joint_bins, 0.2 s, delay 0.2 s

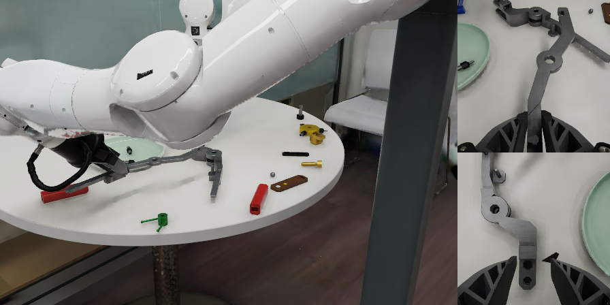R joints -24 -74 27 -48 -16 -6 89, 510 -73 82, -14 24 -96, 85 52 1, 37. L joints 43 -54 -52 -47 -6 -11 -89, 473 205 72, -8 -71 -70, -99 12 0, 12. Camera -180 770 465, 53 -75 -39, -82 -58 0

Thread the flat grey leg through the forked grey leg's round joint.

131 129 122 127 133 128 126 88 131 129 125 123 130 130 128 0
